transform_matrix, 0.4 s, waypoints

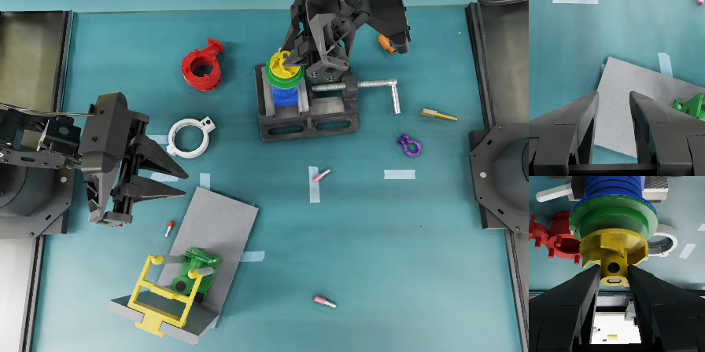R 174 -30 162, -4 51 -86, -100 -8 0, 18. L -33 135 168, -14 -74 -65, -99 7 13, 22. Camera -142 2 673, 23 2 -97, -1 -100 -2
right matrix: 0.065 -0.997 -0.039 0.174 -0.857 -0.076 0.509 -0.030 -0.511 0.000 -0.860 0.162; gripper: 0.018
left matrix: 0.049 -0.989 -0.137 -0.033 -0.663 0.070 -0.745 0.135 0.747 0.128 -0.653 0.168; gripper: 0.022

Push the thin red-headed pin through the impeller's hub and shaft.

right matrix: 0.062 -0.997 -0.046 0.174 -0.867 -0.077 0.492 -0.032 -0.494 0.009 -0.869 0.155; gripper: 0.006
left matrix: -0.258 -0.949 -0.180 -0.036 -0.706 0.313 -0.635 0.143 0.659 -0.036 -0.751 0.152; gripper: 0.014
